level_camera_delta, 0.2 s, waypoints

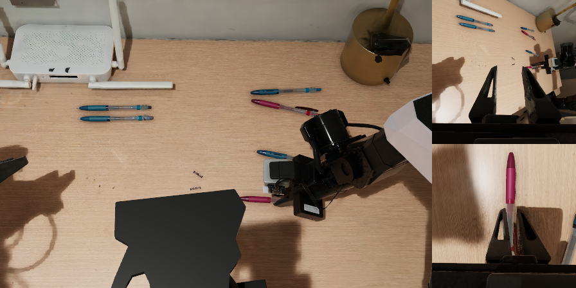R 137 838 307, -51 86 3, 4 -1 100, 12. L -264 633 280, 57 47 68, 74 -65 -17, 31. Camera 851, 2 90 44, 100 -3 0

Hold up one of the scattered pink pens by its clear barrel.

R503502499499501499488 L500500500500500500499
